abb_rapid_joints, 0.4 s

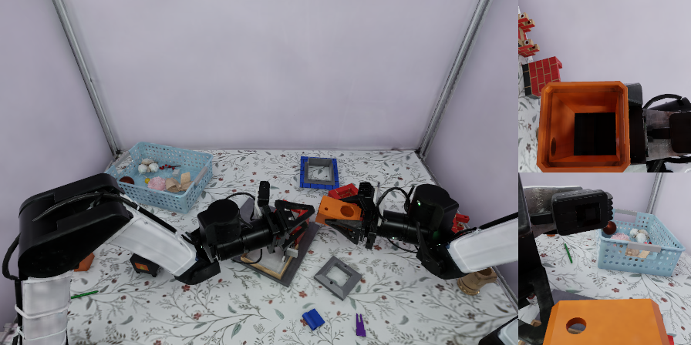R joints 25 88 22 59 -44 -15, 273 -139 181, 35 93 -7, 92 -33 20, 48. L joints -59 114 51 65 10 -76, 247 -70 192, 36 -93 4, -25 -6 97, 72. Camera -184 17 678, 77 1 -64, 1 -100 -1
T_ROB_R: MoveAbsJ [25.3,87.5,22.5,59.2,-43.9,-14.9], vmax, fine, tool0;
T_ROB_R: g_MoveTo 48.0;
T_ROB_L: MoveAbsJ [-59.2,114.2,50.9,64.8,9.8,-76.2], vmax, fine, tool0;
T_ROB_L: g_MoveTo 72.1;

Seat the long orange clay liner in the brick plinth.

T_ROB_R: MoveAbsJ [25.8,87.0,22.5,61.6,-43.7,-14.1], vmax, fine, tool0;
T_ROB_R: g_MoveTo 34.7;
T_ROB_L: g_MoveTo 73.2;
